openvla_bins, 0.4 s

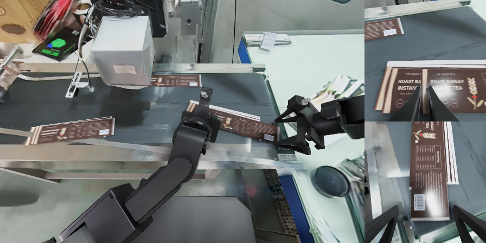R 273 30 459, -54 25 80, 33 -82 47, 77. L 70 -17 504, 30 -35 89, 94 27 -21, 11. Base. Camera 445, 0 -50 -86

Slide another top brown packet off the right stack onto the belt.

133 131 133 127 127 124 202 121 127 129 131 112 135 0 128 128 128
